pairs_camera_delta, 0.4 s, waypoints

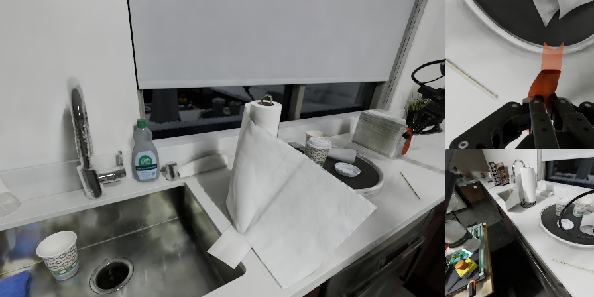R 746 -53 872, -39 72 58, -26 -69 68, 10. Camera 438, 4 -91 -40

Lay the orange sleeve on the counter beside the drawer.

position x=+105 y=+93 z=-9 rotation rx=+10.1 ry=+4.2 rz=-29.3 grip=-10
